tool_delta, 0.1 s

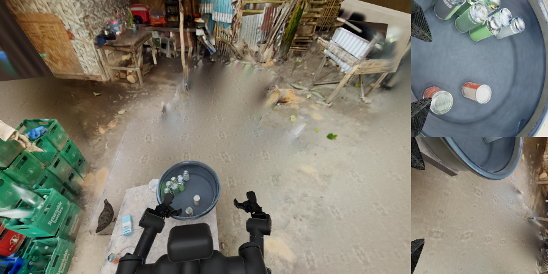R 243 1243 566, -27 59 76, 94 0 33, 95. L -223 1270 504, 33 79 52, 84 1 -55, 81. Camera 1442, -1 73 68, 100 1 0

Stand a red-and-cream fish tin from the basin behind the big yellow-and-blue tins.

L539526549496494506495
